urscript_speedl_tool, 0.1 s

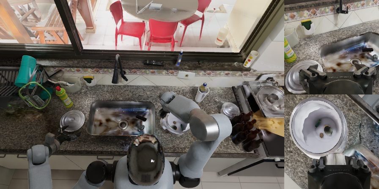R 187 1095 562, 7 98 17, -75 17 -64, 53. L -437 1105 463, 30 58 76, 92 3 -39, 102. Camera 1479, 1 83 56, 100 -2 0

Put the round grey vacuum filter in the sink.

speedl(in_tool([-0.115, 0.083, 0.031, -0.11, 0.00, 0.16]), a=5) # right
rq_move(223) # right
speedl(in_tool([0.000, 0.000, 0.000, 0.00, 0.00, 0.00]), a=5) # left
rq_move(0) # left
